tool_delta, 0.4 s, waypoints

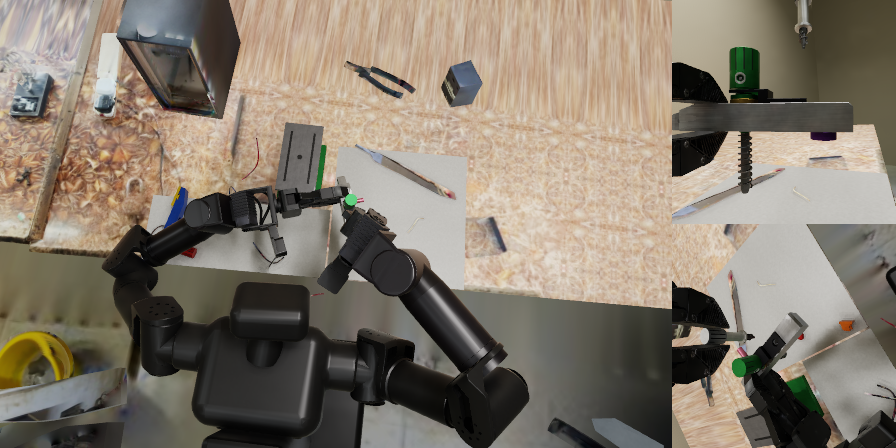R 69 1116 336, 8 89 45, -82 -20 53, 17. L 20 1245 438, 97 9 22, -11 99 5, 26. Camera 1445, 0 96 28, 100 0 0

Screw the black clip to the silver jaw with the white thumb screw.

R510506511505497497483 L500500500500500500474
